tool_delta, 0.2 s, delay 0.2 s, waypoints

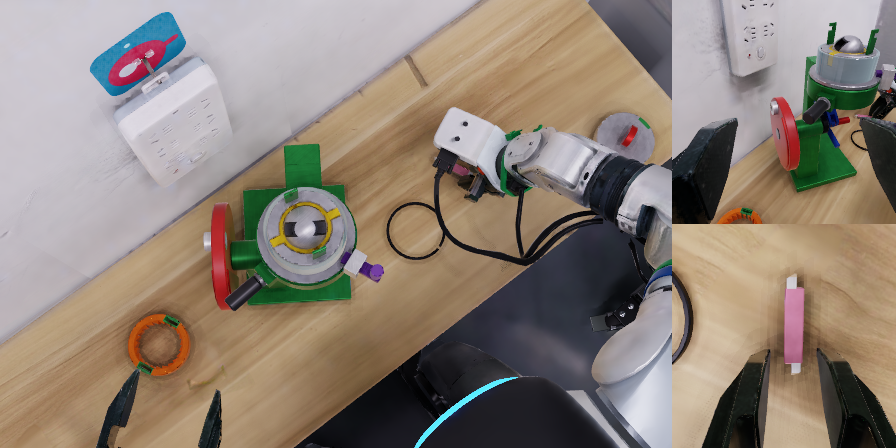R 161 1036 285, -35 92 17, 47 2 88, 24. L -145 806 14, 26 5 96, 97 -1 -26, 69. Camera 1050, 0 98 21, 100 0 0

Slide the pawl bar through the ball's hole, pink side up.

R498499490500523500500 L500500501500500500501
